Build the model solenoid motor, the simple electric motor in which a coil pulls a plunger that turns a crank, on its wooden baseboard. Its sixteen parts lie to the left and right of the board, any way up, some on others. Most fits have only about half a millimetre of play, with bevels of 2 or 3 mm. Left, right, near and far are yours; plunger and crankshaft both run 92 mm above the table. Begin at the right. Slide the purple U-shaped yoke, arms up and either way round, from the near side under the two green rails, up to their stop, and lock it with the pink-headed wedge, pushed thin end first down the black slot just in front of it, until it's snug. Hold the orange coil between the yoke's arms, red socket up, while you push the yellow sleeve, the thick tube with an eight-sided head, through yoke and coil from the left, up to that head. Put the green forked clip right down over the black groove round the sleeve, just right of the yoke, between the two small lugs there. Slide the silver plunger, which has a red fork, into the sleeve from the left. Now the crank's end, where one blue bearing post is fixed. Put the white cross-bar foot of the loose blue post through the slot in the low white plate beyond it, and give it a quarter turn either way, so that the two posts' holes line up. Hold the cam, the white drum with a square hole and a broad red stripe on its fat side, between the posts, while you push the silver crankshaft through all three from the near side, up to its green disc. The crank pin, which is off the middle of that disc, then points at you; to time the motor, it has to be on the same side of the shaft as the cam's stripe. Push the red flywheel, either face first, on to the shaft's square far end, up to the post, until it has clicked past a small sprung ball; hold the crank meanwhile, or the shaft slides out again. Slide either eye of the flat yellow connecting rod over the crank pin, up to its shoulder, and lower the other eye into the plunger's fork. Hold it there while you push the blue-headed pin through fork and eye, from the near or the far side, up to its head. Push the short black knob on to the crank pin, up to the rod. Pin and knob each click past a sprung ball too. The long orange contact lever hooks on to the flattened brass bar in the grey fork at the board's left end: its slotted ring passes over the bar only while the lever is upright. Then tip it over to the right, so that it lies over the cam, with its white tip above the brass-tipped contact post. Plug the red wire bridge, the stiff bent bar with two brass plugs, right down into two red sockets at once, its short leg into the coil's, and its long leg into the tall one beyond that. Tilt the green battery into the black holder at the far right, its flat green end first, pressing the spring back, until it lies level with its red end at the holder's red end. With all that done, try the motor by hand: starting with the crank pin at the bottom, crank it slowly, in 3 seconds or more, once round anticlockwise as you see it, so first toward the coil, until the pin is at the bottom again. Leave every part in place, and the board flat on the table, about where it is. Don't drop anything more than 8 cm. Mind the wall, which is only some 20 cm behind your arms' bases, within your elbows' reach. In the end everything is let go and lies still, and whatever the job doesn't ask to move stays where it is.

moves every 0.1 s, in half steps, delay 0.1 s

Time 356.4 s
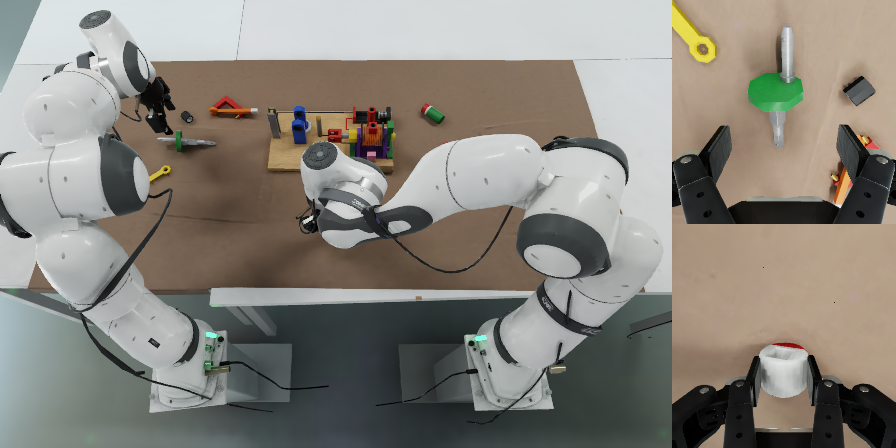C565 R490757366500600500591499541040e580630318 L378735439508600503491497600082e400630327

L492492490493496508500
L492498490493496508500
L491498491493496508500
L493498495495496507500
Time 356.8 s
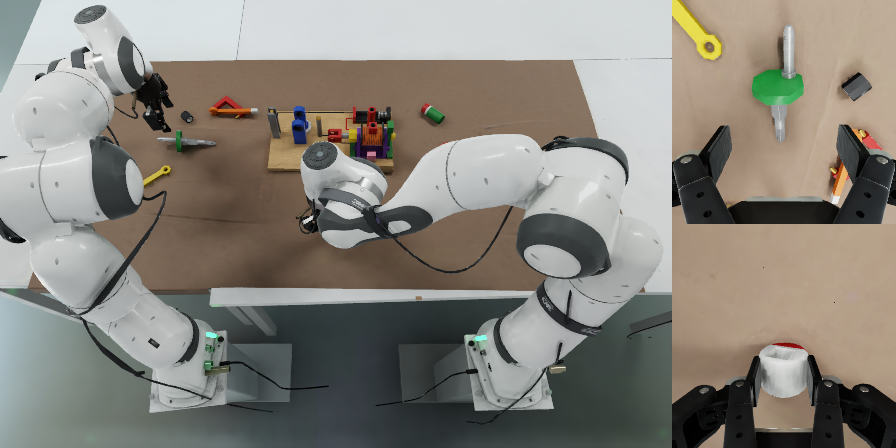C565 R490757366500600500591499541040e580630318 L378732438508600503491498600082e398629325

L493496499497498506500
L494496501
L495496503
L497498504
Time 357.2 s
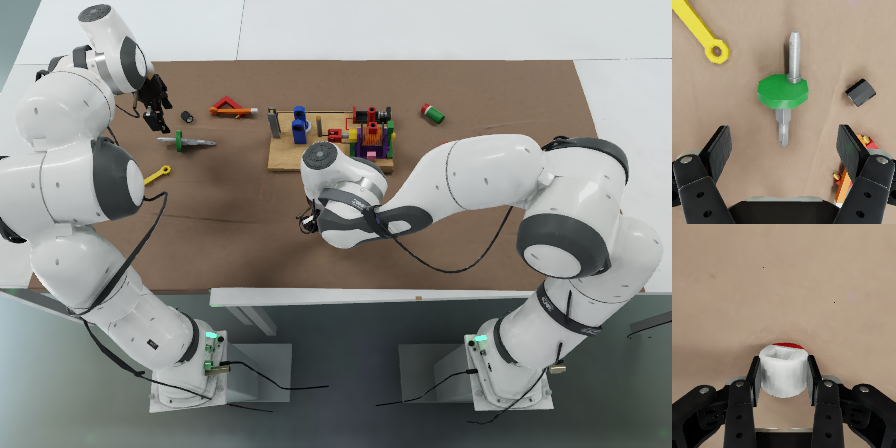C565 R490757366500600500591499541040e580630318 L378732437505600501490499599082e399629325

L497500504
hold
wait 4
L499502503500516500500
L499502503500532500500
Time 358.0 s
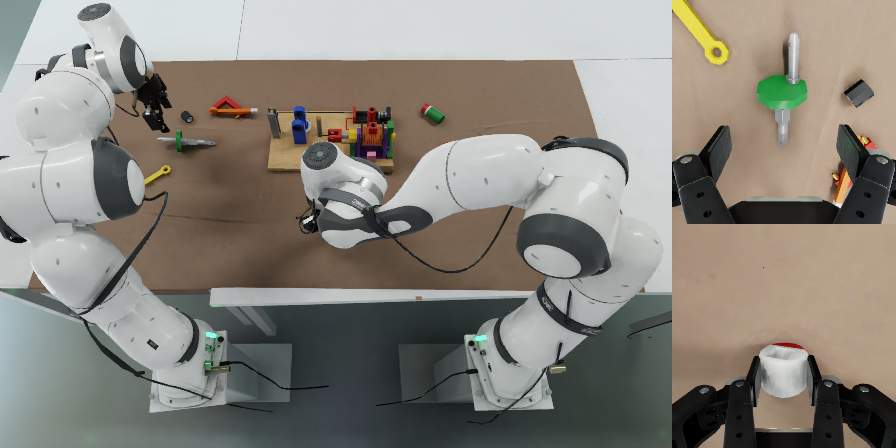C565 R490757366500600500591499541040e580630318 L378732437504600501490499600082e399629325

L501504502500548500500
L500504500502554499500
L500504500502558499500
L501504502502558499500
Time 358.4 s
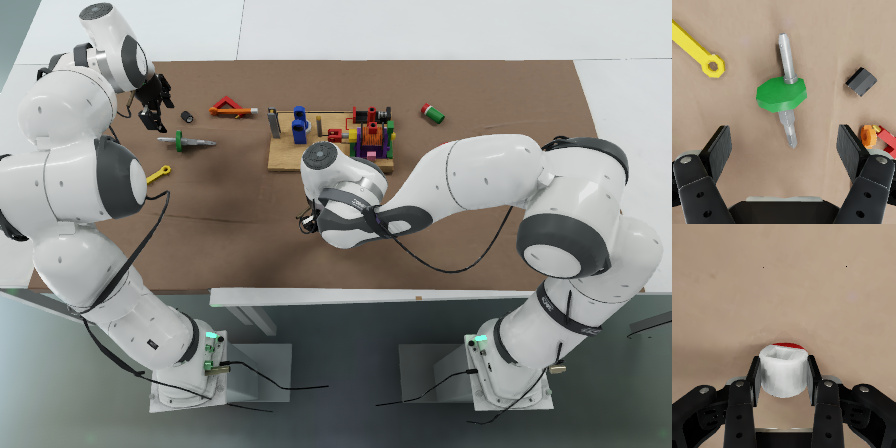C565 R490757366500600500591499541040e580630318 L377732437504600500507499600082e399629325

L501504502502558499500
L500506500502558499500
L498506501502560499500
L498506501503560498500
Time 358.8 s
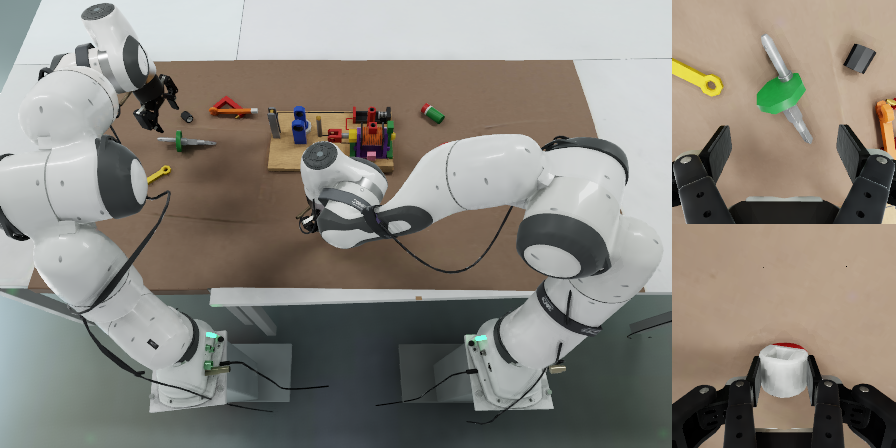C565 R490757366500600500591499541040e580630318 L378733437504600500538499592082e399629326

L497506502503560498500
L497506502503558498500
L498506501503558498500
L499508503503558498500
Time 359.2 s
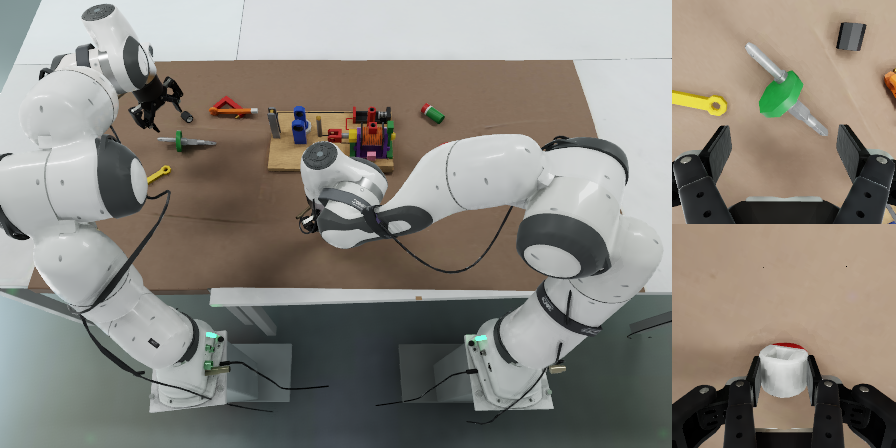C565 R490757366500600500591499541040e580630318 L378733437504600499563498578082e399630326

L499508503503560498500
L499508503503560498500
L499508503503560498500
L499508503503558498500
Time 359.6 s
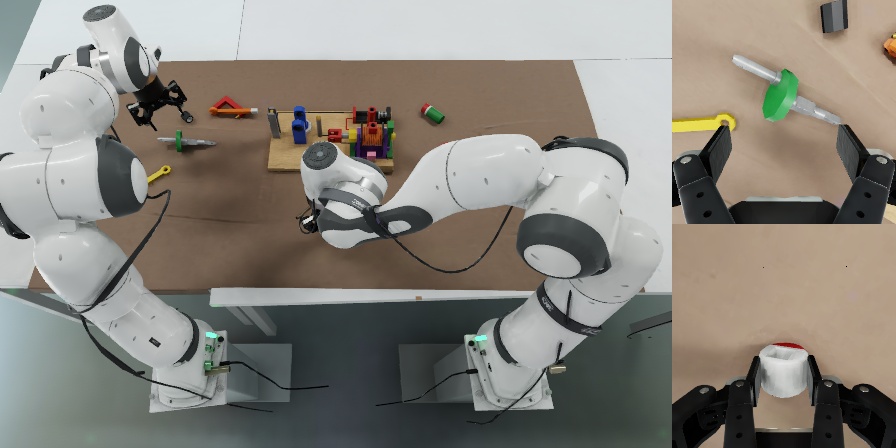C565 R490757366500600500591499541040e580630318 L378734437504600499583498556082e399630326

L499508503503558498500
L499508503505558497500
L497510504505560497500
L497510504505560497500
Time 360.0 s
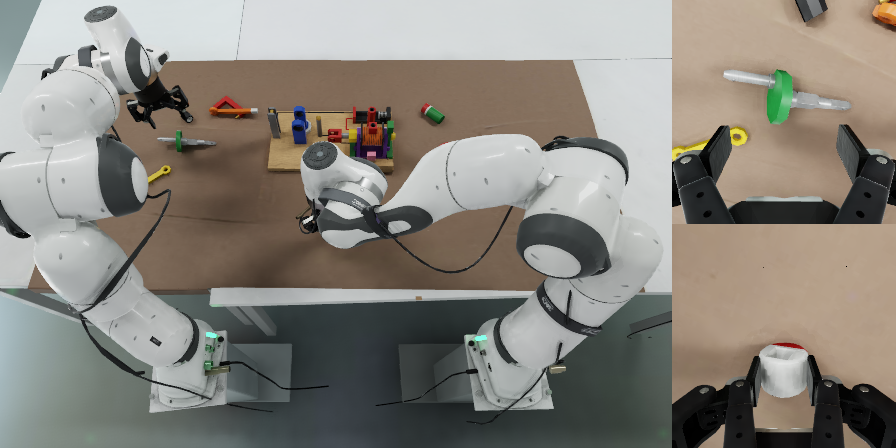C565 R490757366500600500591499541040e580630318 L378735437504600498595497531082e399630327

L499510503505558497500
L500510504505558497500
L500510504505558497500
L500510504505558497500
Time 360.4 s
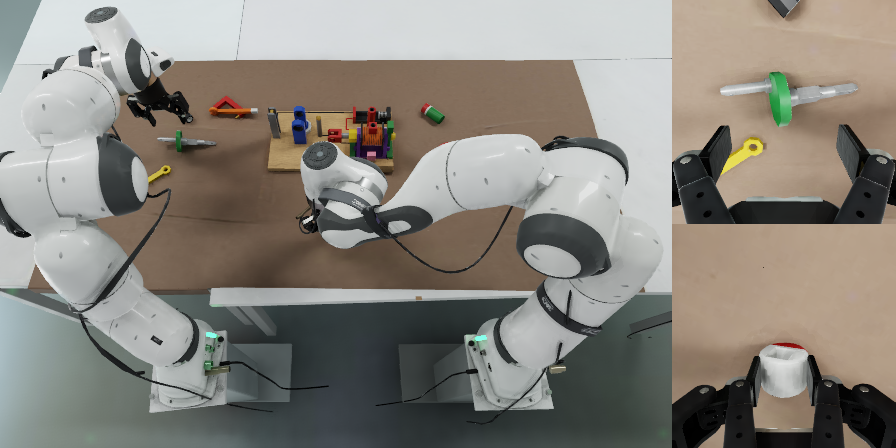C565 R490757366500600500591499541040e580630318 L378736437503600497600497502082e399630327

L500510504507558496500
L500510504507560496500
L500512504508560498500
L500512504508560498500
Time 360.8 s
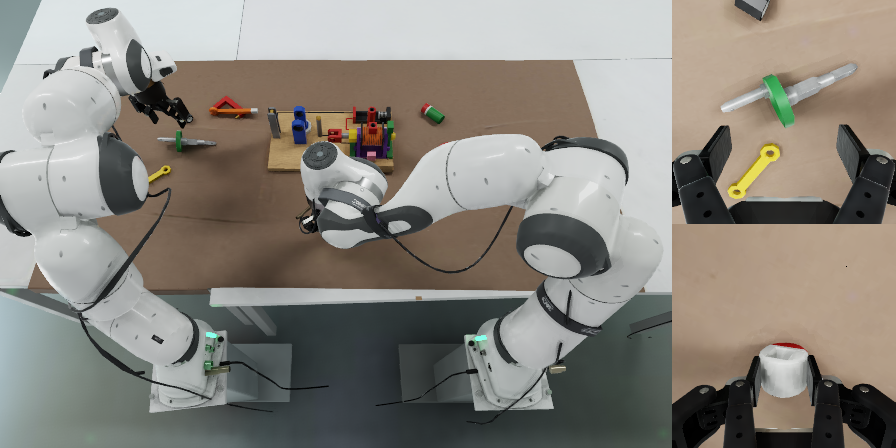C565 R490757366500600500591499541040e580630318 L378736437503600497596496474082e399630328

L500512504508558498500
L499514503507558496500
L498514501507558496500
L500514500507558496500
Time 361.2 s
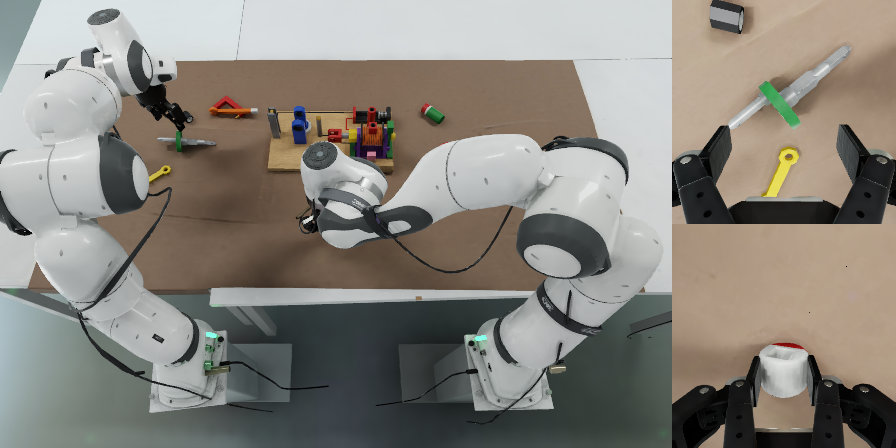C565 R490757366500600500591499541040e580630318 L378737437503600497585496447082e399630328

L501514502509558495500
L503512501509560495500
L503514501509560495500
L503512501509558495500
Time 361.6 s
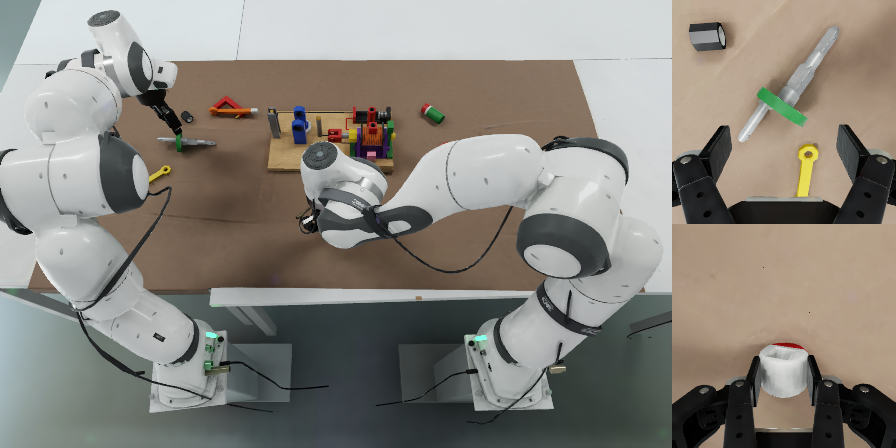C565 R490757366500600500591499541040e580630318 L377738437503600497566496425082e399631328

L503512501510558497500
L503512501510558497500
L504514500510558497500
L504512500509558495500
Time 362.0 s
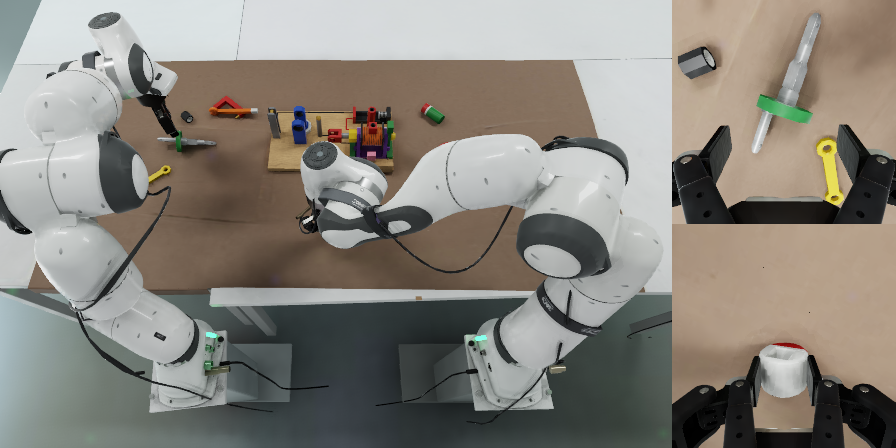C565 R490757366500600500591499541040e580630318 L377739437503600498542497409082e399631329

L503520498509554495500
L502524499509548495500
L503524501507536496500
L505526502507522496500
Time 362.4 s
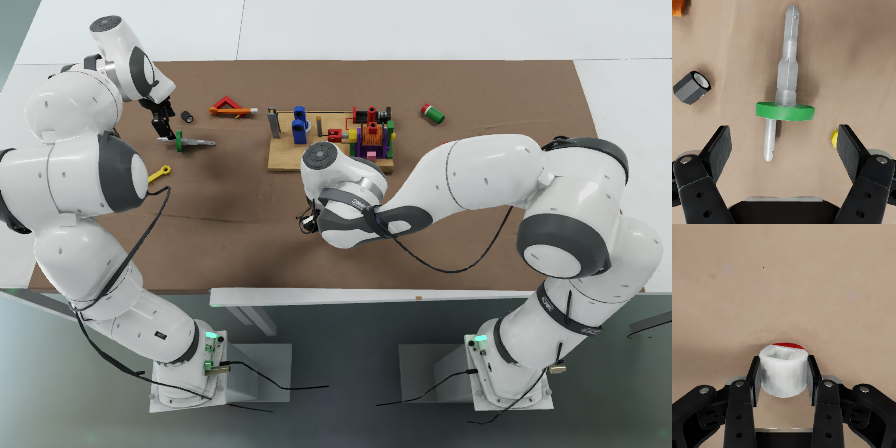C565 R490757366500600500591499541040e580630318 L377741437503600498518497402082e399631329

L506526503507512496500
L508526502507508496500
L507526501506506494500e487500501
L507522501506504494500e486498499
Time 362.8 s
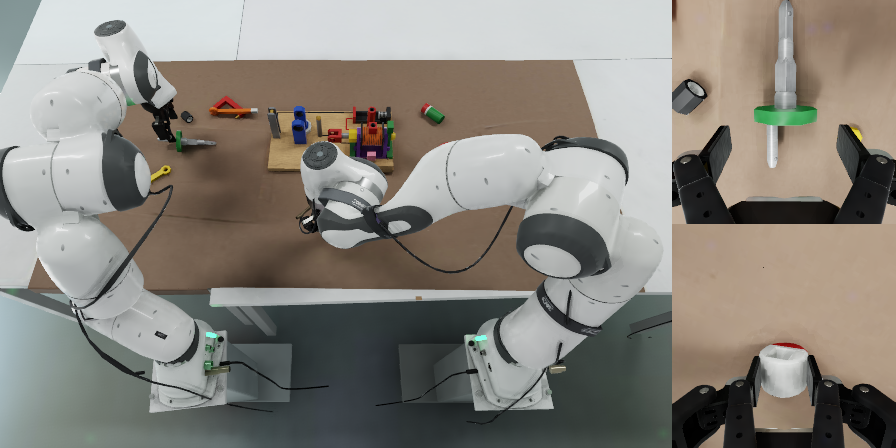C565 R490757366500600500591499541040e580630318 L377744437502600498512498401082e399631330

L504516503506504494500
L501508502507504496500
L501504502507504496500
L503504501507504496500
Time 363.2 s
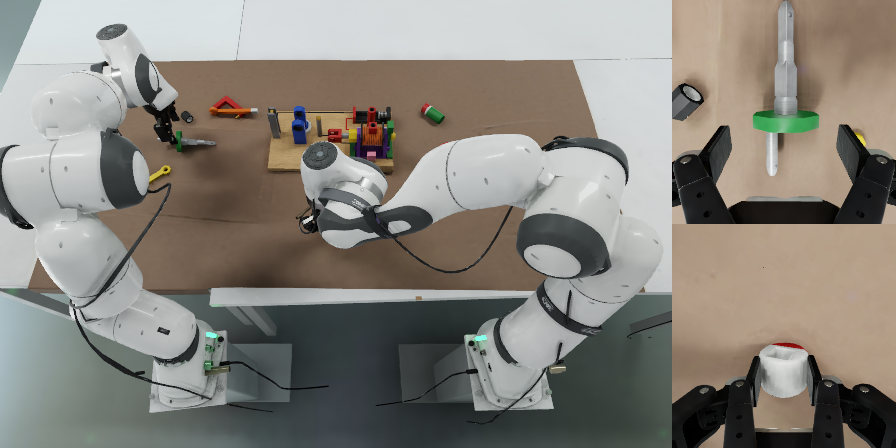C565 R490757366500600500591499541040e580630318 L377746437503600498512497401082e398632331

L504504500507504496500
L503502498505502497500
L504500495504502495500
L506494494
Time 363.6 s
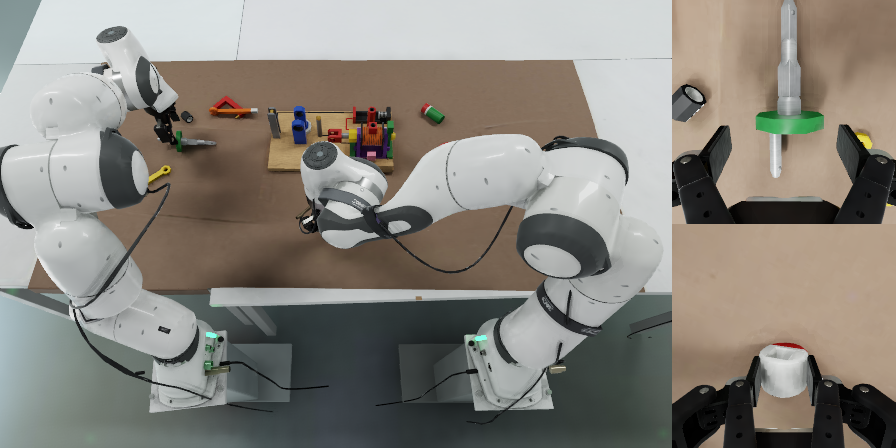C565 R490757366500600500591499541040e580630318 L377747438503600500511499401082e398632331

L507492496
L509490495
L507492496
L505494497
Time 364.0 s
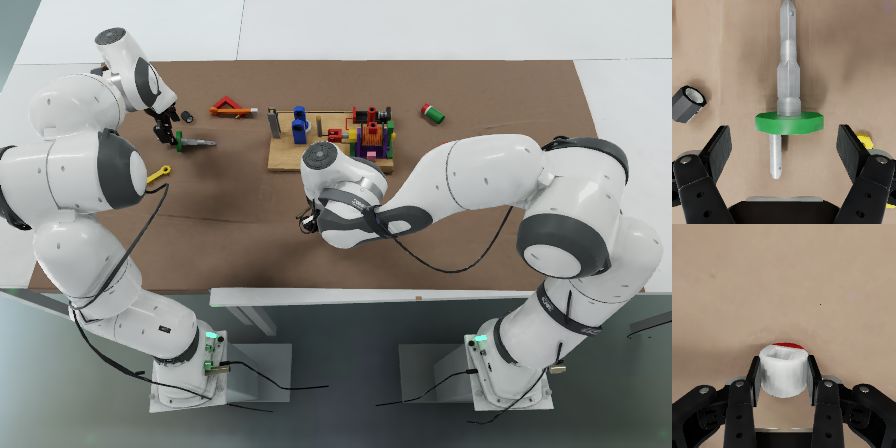C565 R490757366500600500591499541040e580630318 L377747438504600501510500400082e397631330

L503498496
hold
hold
hold
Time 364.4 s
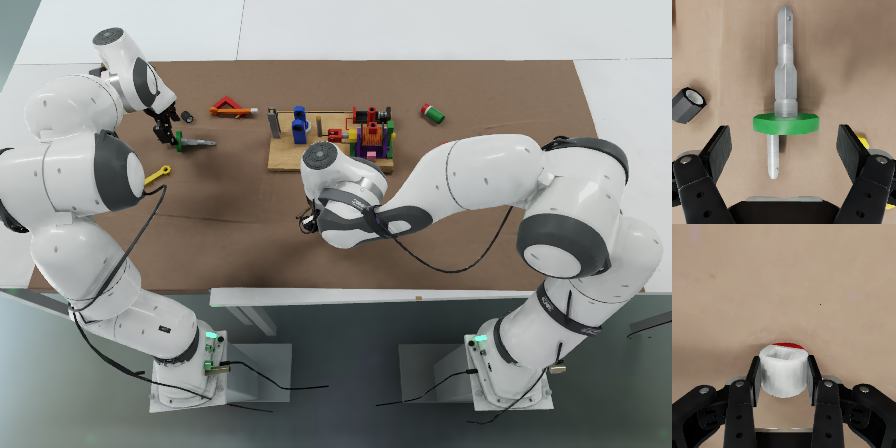C565 R490757366500600500591499541040e580630318 L378746437505600501510500401082e397631329

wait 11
L499518503
L502530503
L500542504
L500540504
L498540505
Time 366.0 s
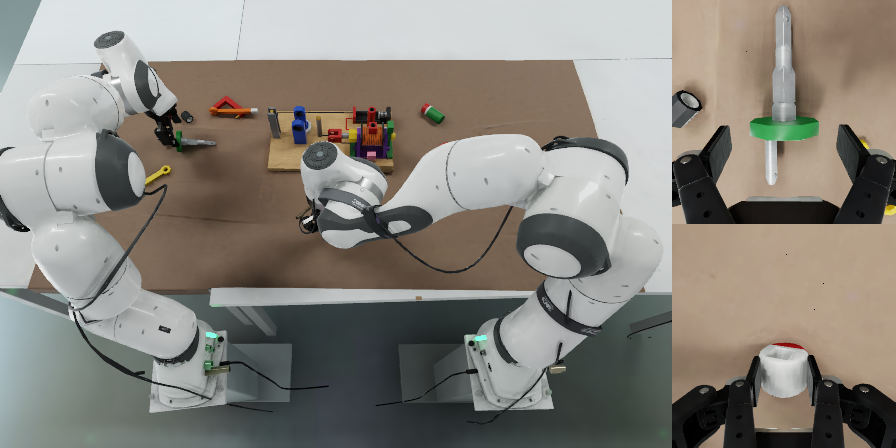C565 R490757366500600500591499541040e580630318 L378749437505600501510500401082e397631330

L498534505
L498532505
L498530505
L498530505
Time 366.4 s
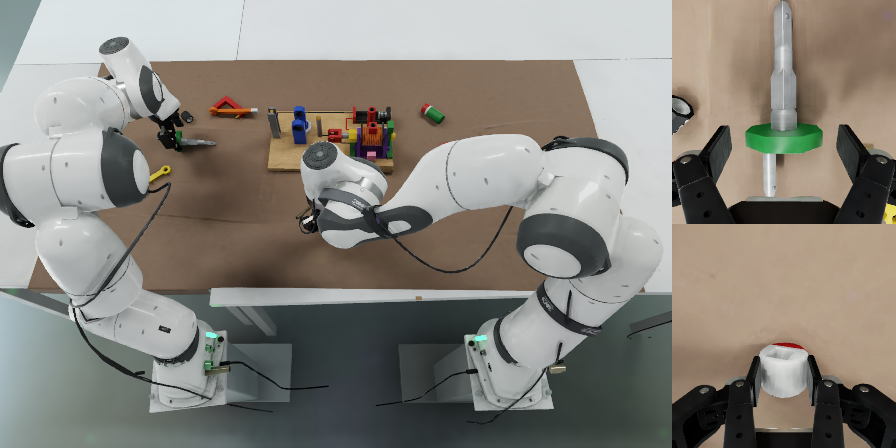C565 R490757366500600500591499541040e580630318 L378753437505600501510500401082e398632332

L498530505
L498526505
L498522505
L497516506
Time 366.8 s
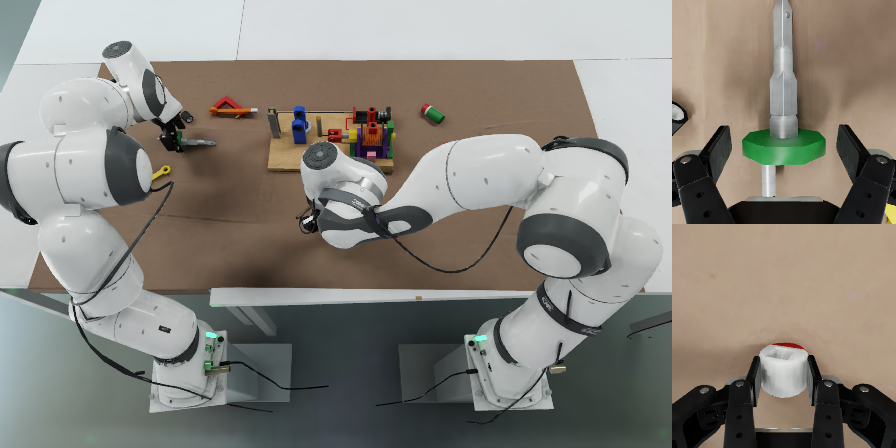C565 R490757366500600500591499541040e580630318 L379755437505600501510500401082e398633333

L496512505
L496510505
L496510505
L496510505
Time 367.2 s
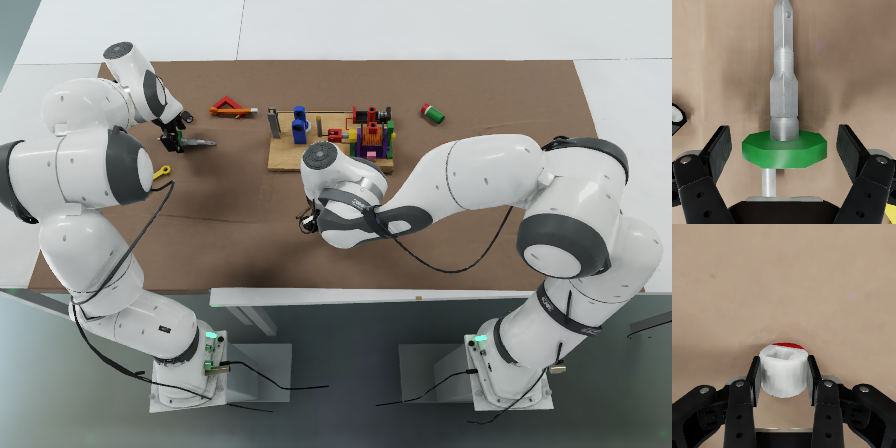C565 R490757366500600500591499541040e580630318 L379756437505600501510500401082e399633334

L497508504
L499504503
hold
L499498503
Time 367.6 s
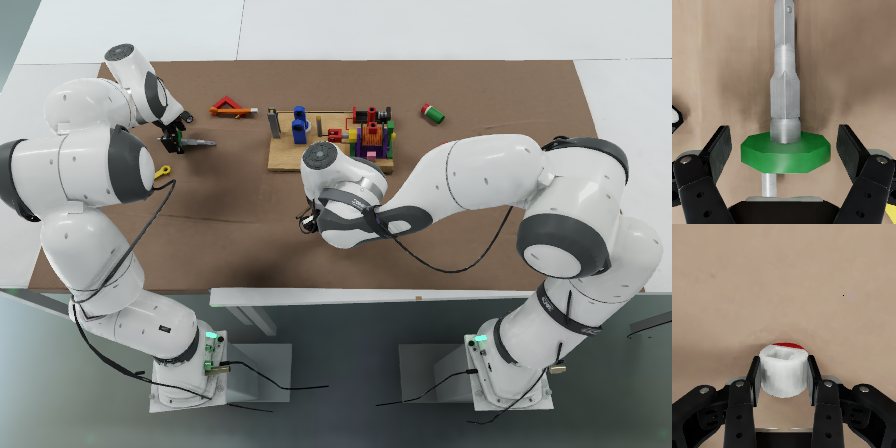C565 R490757366500600500591499541040e580630318 L378757437505600501510500401082e399634335

L499496503
L500498504
L502498503
L505500504
L505502504
L505502504
L502504503499500498500
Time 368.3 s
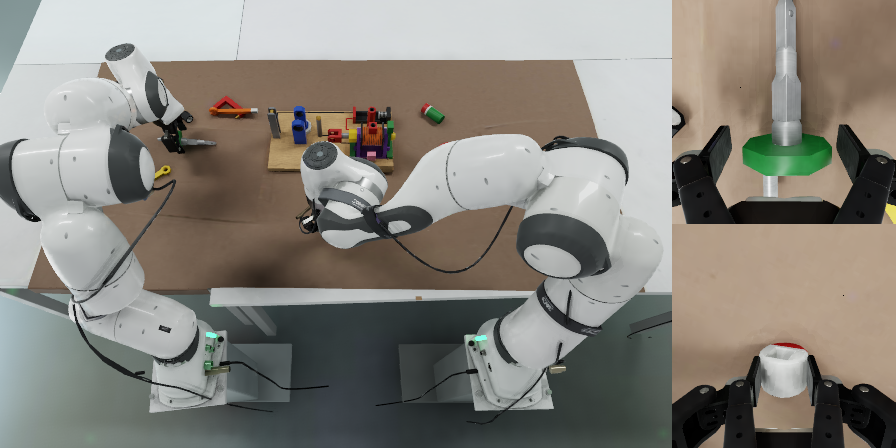C565 R490757366500600500591499541040e580630318 L379757437505600501510500401082e399634335

L502506503
L502506503501502497500
L502500503
L500494504
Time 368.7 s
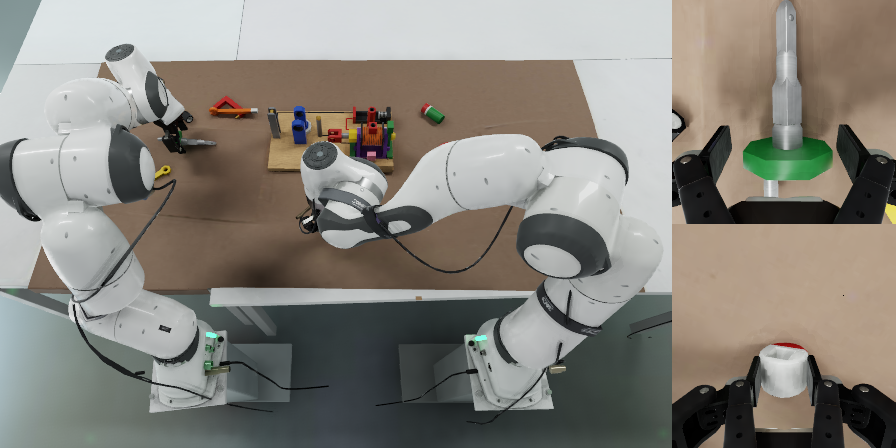C565 R490757366500600500591499541040e580630318 L379758438506600501510501400082e399634335

L497470502
L493448499499500503500
L492424493
L489406485496498505500
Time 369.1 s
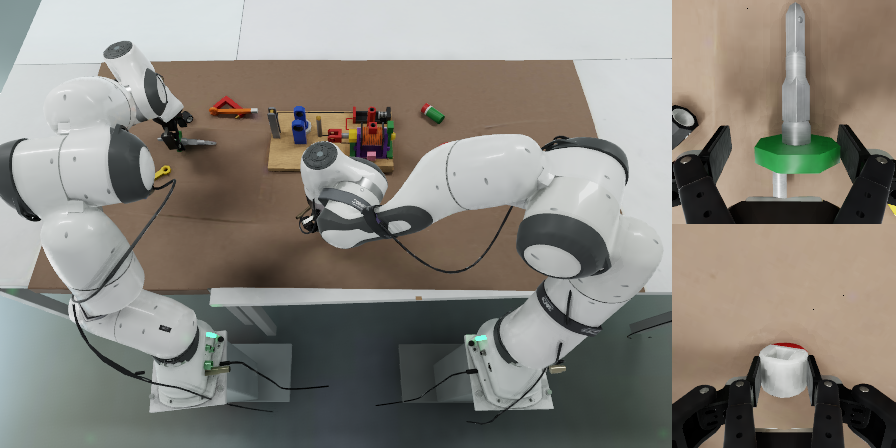C565 R490757366500600500591499541040e580630318 L379756439506600502509502400082e399634335

L486372478496496505500
L484344475496496505500
L487376473496496505500
L490418474496496505500
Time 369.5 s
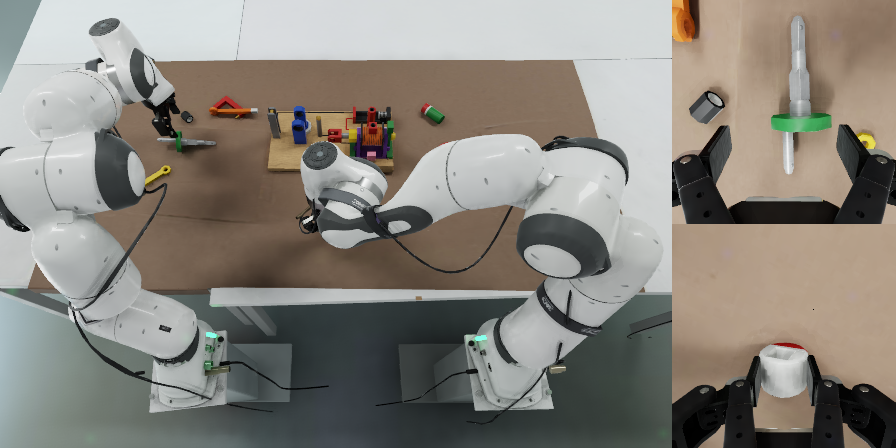C565 R490757366500600500591499541040e580630318 L379739441507600502508502400082e397631329

L492464473496496505500
L491492475494496506500
L492500477495496507500
L492500477495496507500
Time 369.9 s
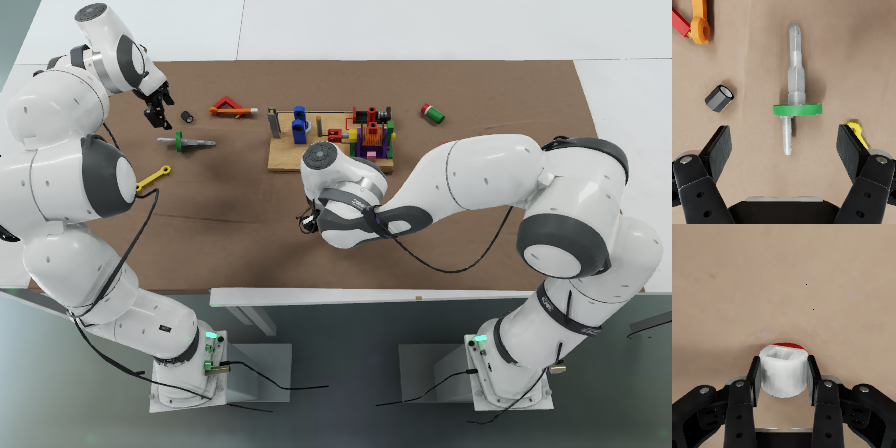C565 R490757366500600500591499541040e580630318 L378732440507600503509502400082e395629325

L494498481496496505500
L498496485
L500496488
L502494492
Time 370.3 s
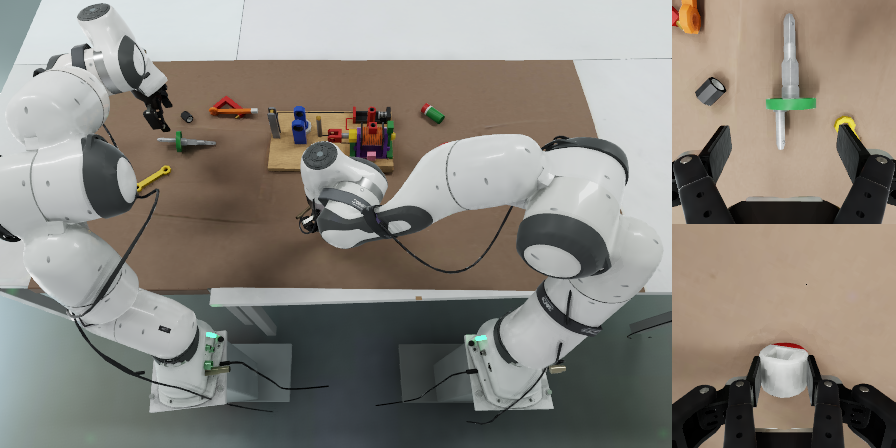C565 R490757366500600500591499541040e580630318 L377733438505600501510500401082e396629325

L503494494
L503496494
L501496497
hold
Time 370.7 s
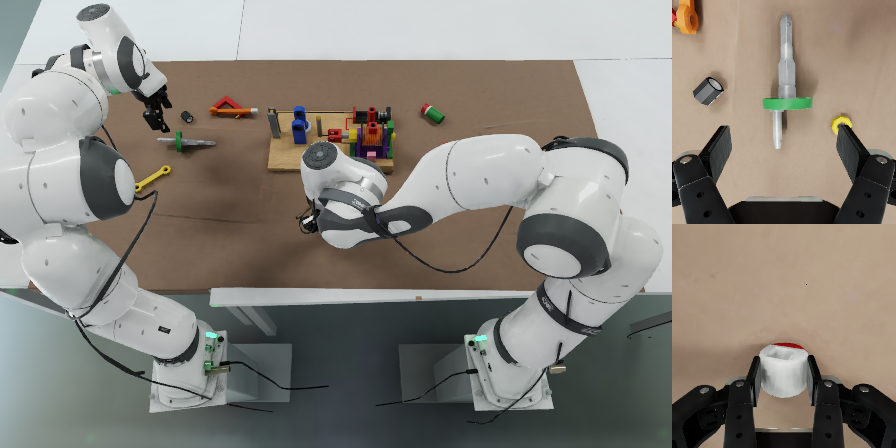C565 R490757366500600500591499541040e580630318 L377732437505600501510500401082e395629324

hold
hold
hold
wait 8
L489526509498500517460
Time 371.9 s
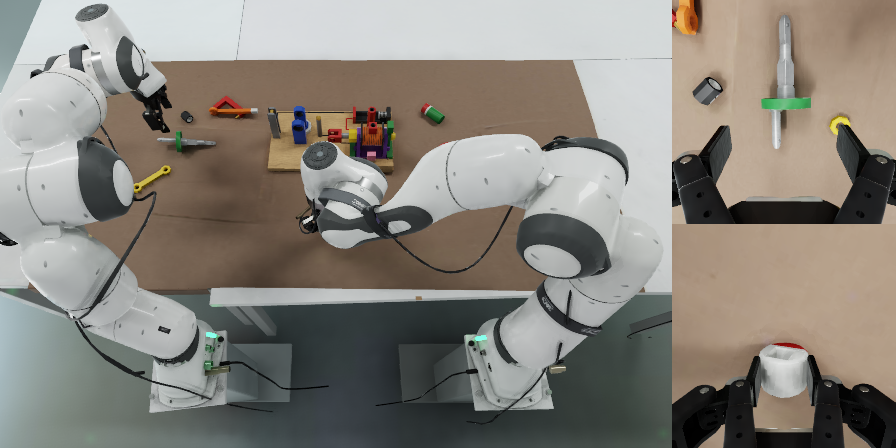C565 R490757366500600500591499541040e580630318 L377732437505600501511500401082e395629324

L478548514497500531460
L475566521498498538460
L481574524496498534469
L483568523497500527484
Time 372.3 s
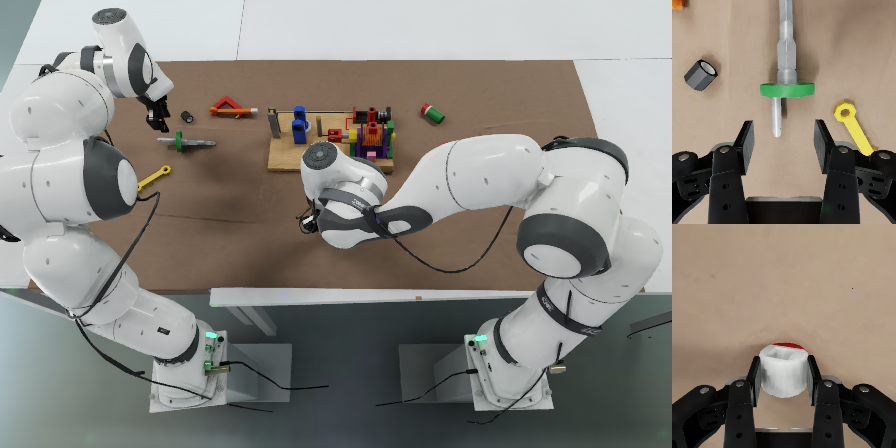C565 R490757366500600500591499541040e580630318 L374736437491600499510500401045e397629326

L482560521497500520494
L482548517501500513500
L484538513501498511500
L486530512502498508500
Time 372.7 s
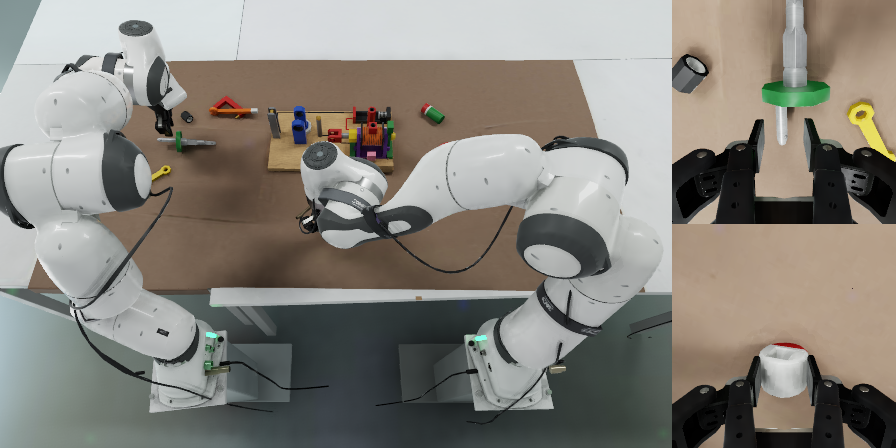C565 R490757366500600500591499541040e580630318 L372744439482598498510500400034e399632331

L489528509501498506500
L490528508
L490530508
L490530508
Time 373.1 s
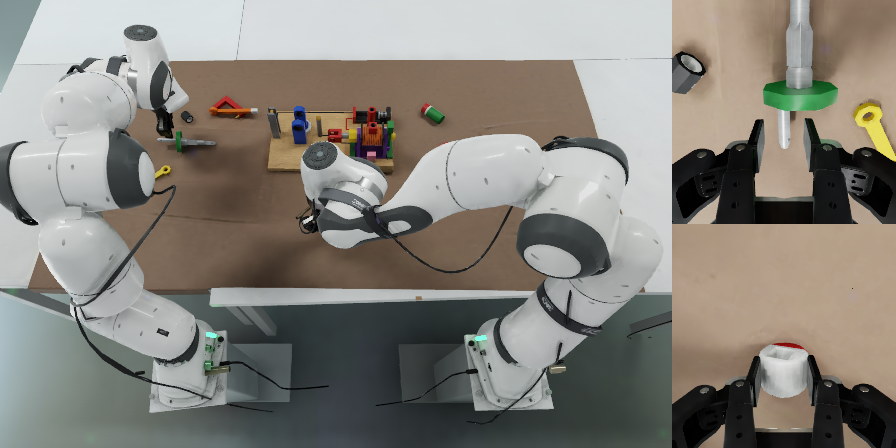C565 R490757366500600500591499541040e580630318 L372747439480598498510500400034e400633332

L490526508
L492520507
L492516507
L492512507
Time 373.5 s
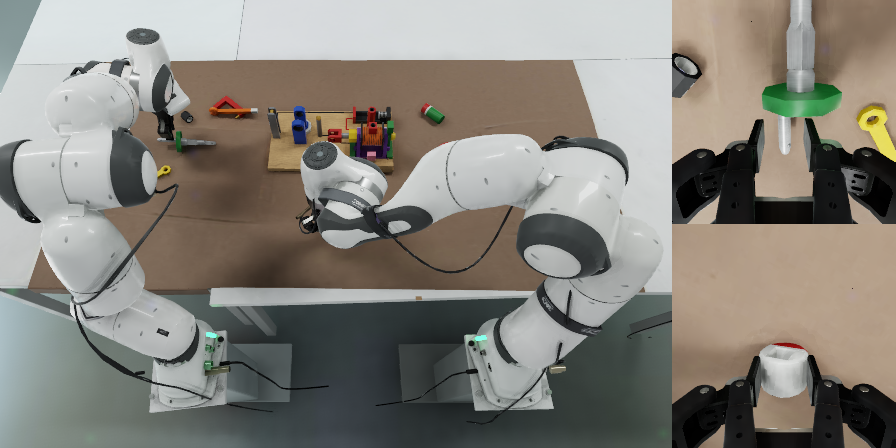C565 R490757366500600500591499541040e580630318 L371749439479598498510500400034e400633333

L494512506
L494512506
L494510506
L496508505
L497504504
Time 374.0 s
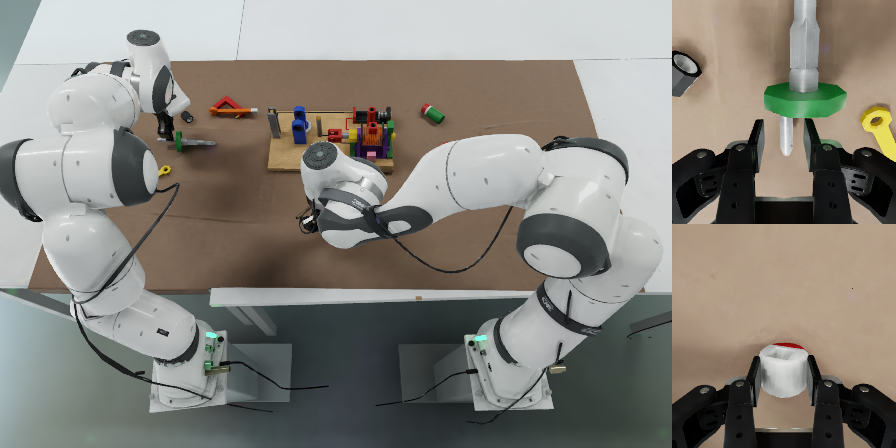C565 R490757366500600500591499541040e580630318 L370750440479598498510500401034e400633334

hold
hold
L501496502
L501496502
L501496502
L501496502
L501496502
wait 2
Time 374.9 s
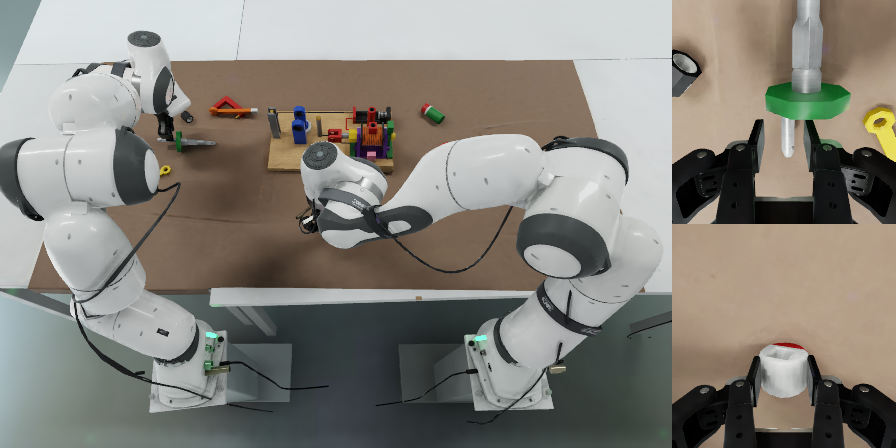C565 R490757366500600500591500541040e580630318 L370751440478598498511501401034e401634335

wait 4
L497516499
L495530498
L490540499
L491540500
L491540500
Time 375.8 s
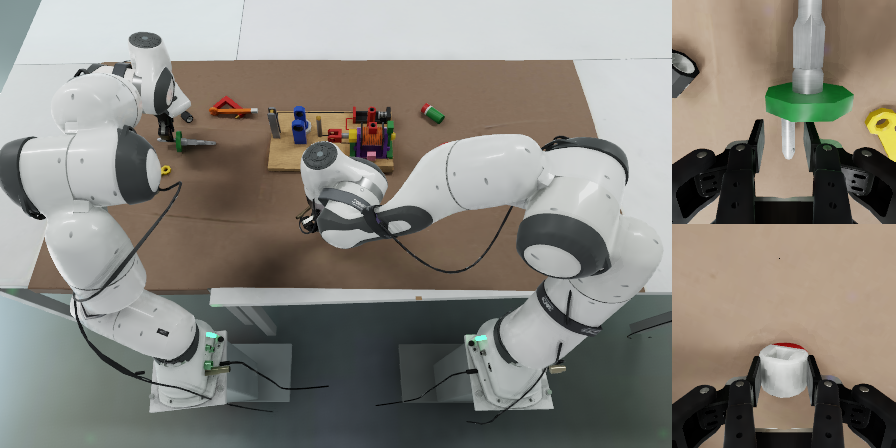C565 R490757366500600500591500541040e580630318 L370752440478597498511500401034e401634336

L493536499
L495534498
L496532497
L496532497
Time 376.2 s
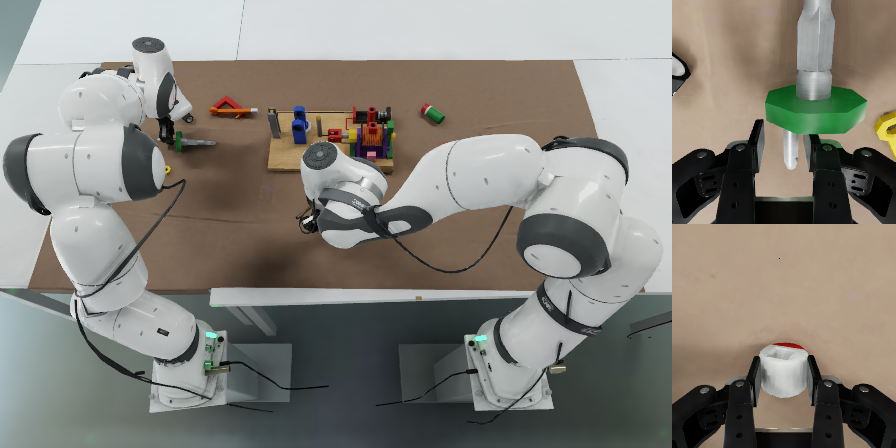C565 R490757366500600500591500541040e580630318 L368756440476597497511500401034e402636338

L498534497
L499530498502500495500
L501526497502500495500
L501520497502500495500
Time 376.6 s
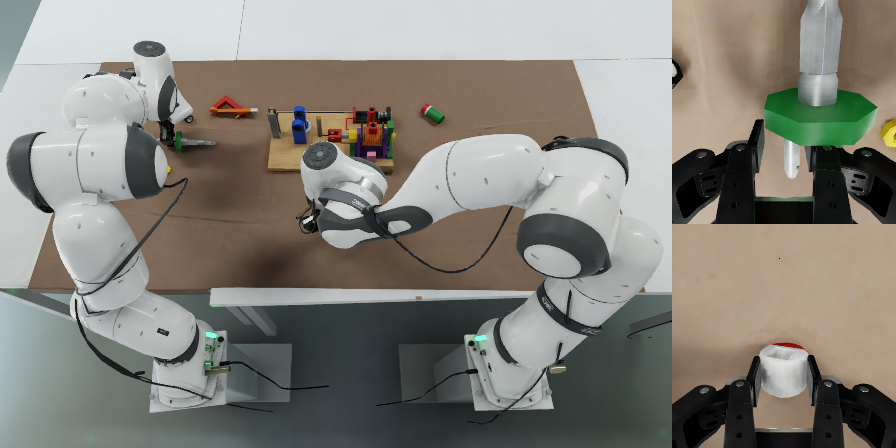C565 R490757366500600500591500541040e580630318 L368759440476597497511500401034e402637339

L503516496502500495500
L503514498502500495500
L503514498502500495500
L503512496
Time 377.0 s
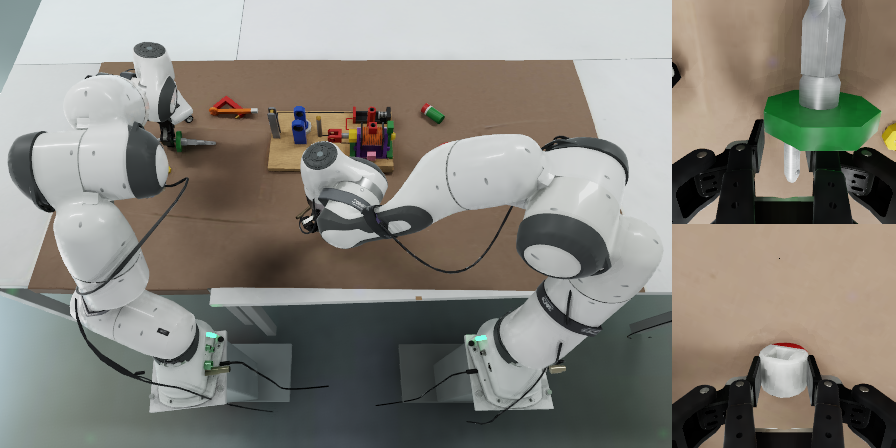C565 R490757366500600500591500541040e580630318 L368759440477597497512500401034e402637339

L503510496
L503506498
L504502500
hold
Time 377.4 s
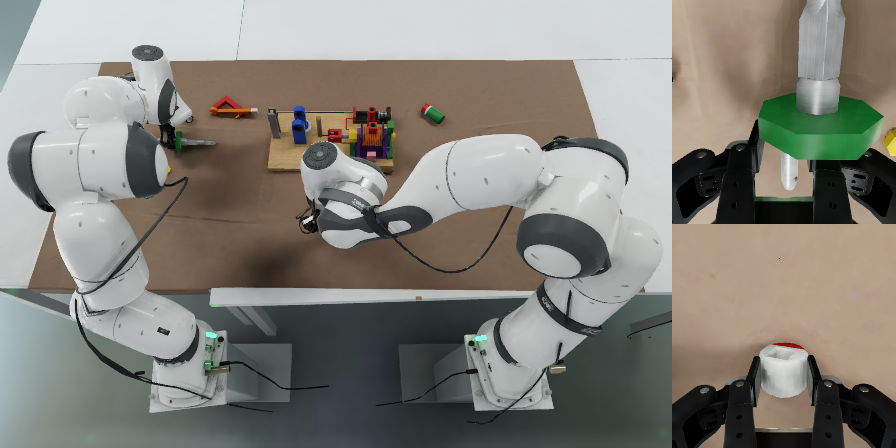C565 R490757366500600500591500541040e580630318 L368761440478598498512500401034e402637340

hold
L504500503
L504502503
L506502503
L506504503501502497500
L507504505
L508504507
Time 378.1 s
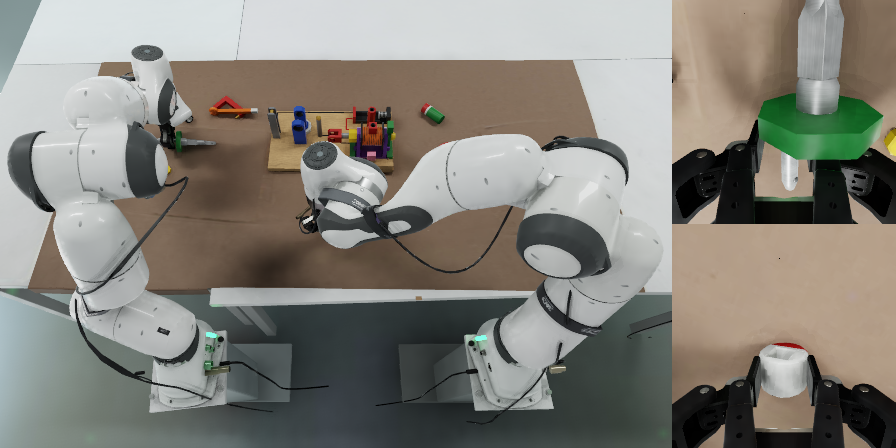C565 R490757366500600500591500541040e580630318 L368761440478598498511500401034e402637340

L508506507
L509506509
L511506508
L511508508
L513498507
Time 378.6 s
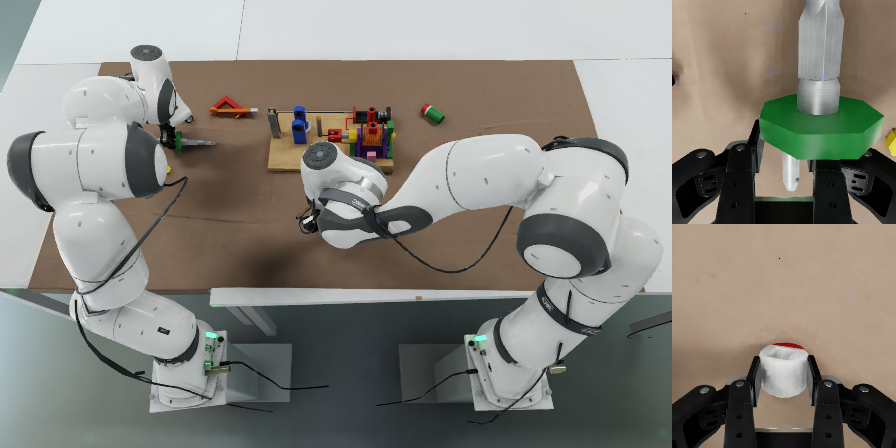C565 R490757366500600500591500541040e580630318 L368761440479598498510500401034e402637340

L513486507
L514466504
L513444502
L512418498
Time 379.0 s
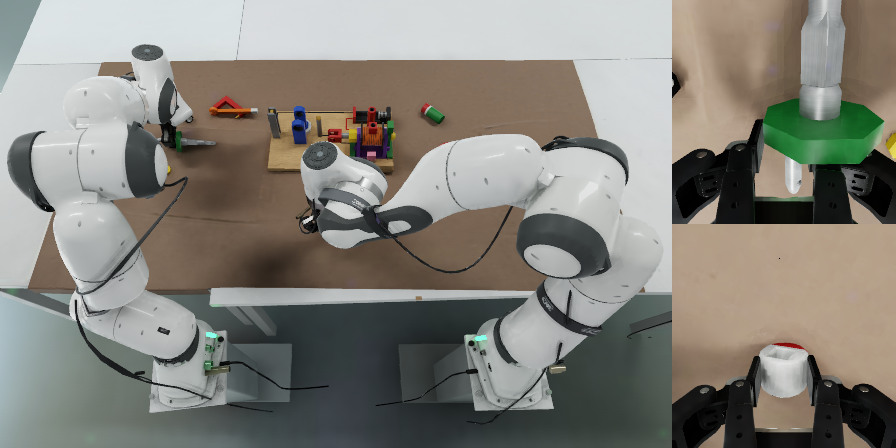C565 R490757366500600500591500541040e580630318 L369760441479598499510501400034e401637339

L511398491498498501500
L512366489
L509346488
L504376486497498506500
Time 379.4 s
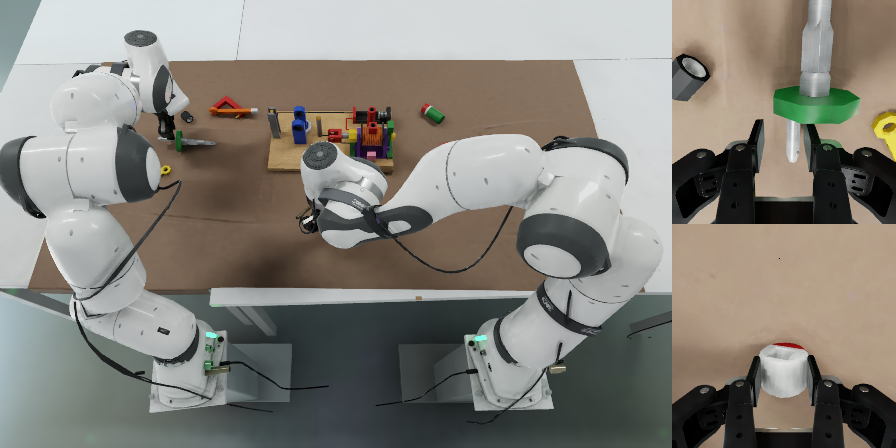C565 R490757366500600500591500541040e580630318 L371749442481598499510501401034e400634335

L498414485498498508500
L494456485498496508500
L492480486498496508500
L491486489496496509500
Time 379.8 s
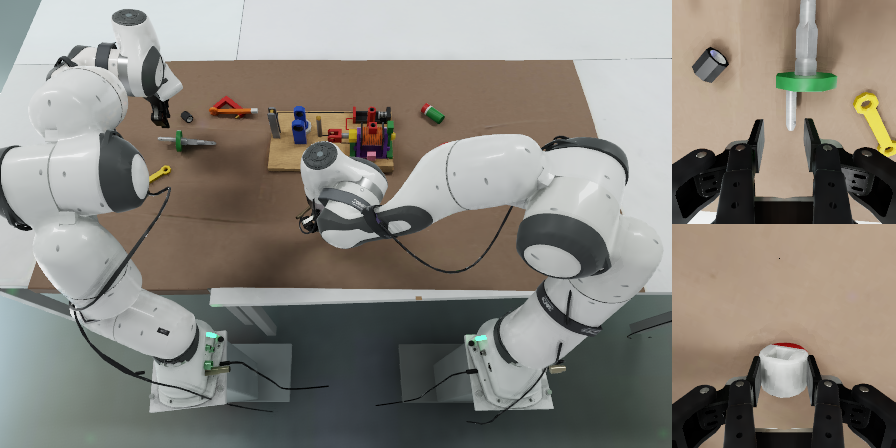C565 R490757366500600500591500541040e580630318 L372738442482598500509501400034e399631330

L491486489496496509500
L492486490498496508500
L495486496
L498486497
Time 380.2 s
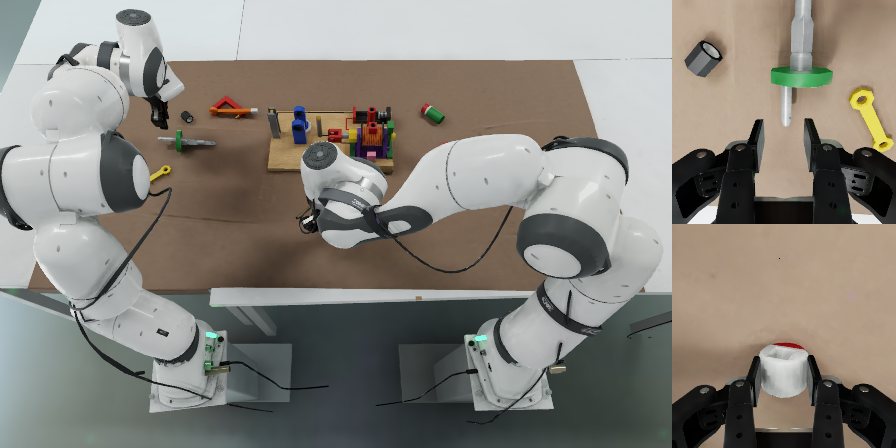C565 R490757366500600500591500541040e580630318 L371738440479598498511500401034e399631330

L499488498
L499492498
hold
hold
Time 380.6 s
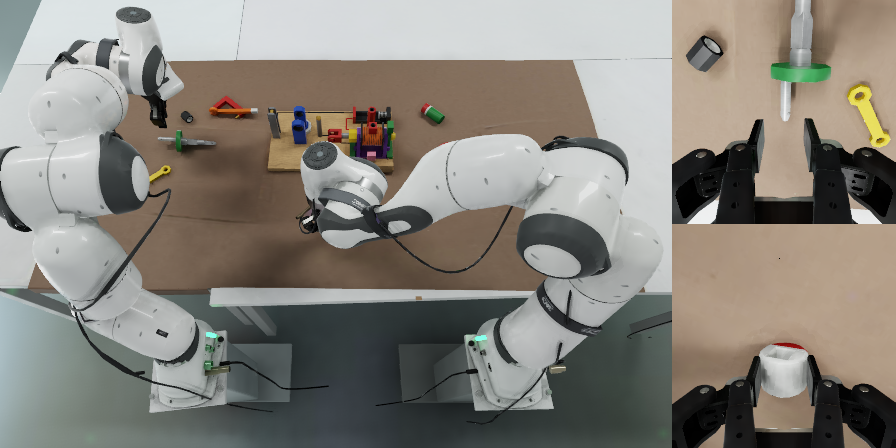C565 R490757366500600500591500541040e580630318 L371736440478598498512500401034e399631329

hold
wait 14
L501502502502484499500
L499502503503468498500
L498504501504454500500
